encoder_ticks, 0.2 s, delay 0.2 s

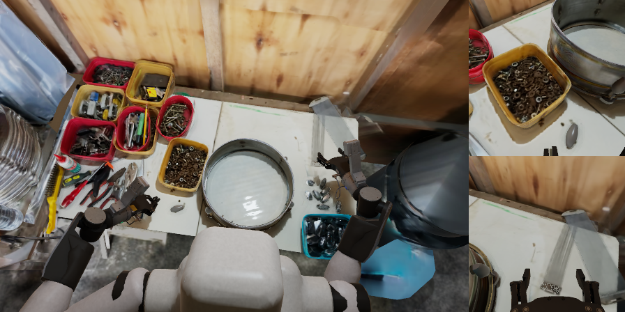R joints -6 14 25 -116 -12 52 50, 468 -320 159, 80 22 -56, 26 -96 -1, 70. L joints 71 57 -41 -125 -34 21 -35, 278 304 96, 46 -45 -76, -70 -71 -1, 4. Camera 57 19 1159, 36 1 -93, 5 -100 1
1983,2207,2333,724,1912,2635,2617,70,2853,2697,1584,630,1657,2290,1653,4

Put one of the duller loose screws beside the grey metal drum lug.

1983,2207,2333,724,1912,2635,2617,70,2840,2662,1613,638,1702,2274,1629,0
